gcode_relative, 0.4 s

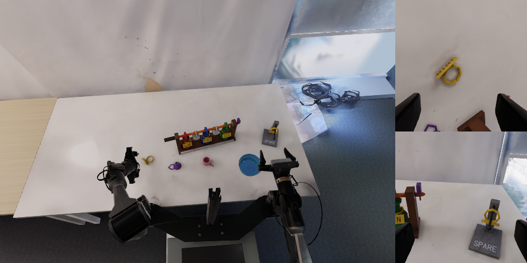R 185 -298 203, 99 -1 -16, 0 -100 9, 99. L 220 332 118, 56 -9 -82, 83 -1 56, 72. Camera -183 39 1031, 52 -1 -86, -6 -100 -3

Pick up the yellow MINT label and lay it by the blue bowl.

T2 G91 G1 X7.3 Y3.2 Z-23.9 A-11.9 B7.8 C6.2 S71.5
